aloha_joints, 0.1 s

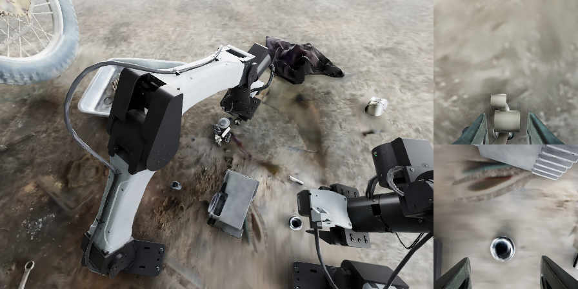R joints -2 56 39 -74 -30 -94, 123 -172 110, 0 50 -87, 100 3 2, 54. L joints -32 138 115 -57 -2 -6, 432 -9 25, 16 -7 -99, -42 -91 -1, 33. Camera 52 -2 562, 44 10 -89, 11 -99 -5
[-0.558, 2.405, 2.005, -1.003, -0.028, -0.113, 0.33, -0.028, 0.984, 0.676, -1.284, -0.525, -1.638, 0.55]

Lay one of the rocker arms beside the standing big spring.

[-0.559, 2.418, 1.995, -0.990, -0.025, -0.097, 0.32, -0.028, 0.984, 0.676, -1.284, -0.525, -1.638, 0.55]
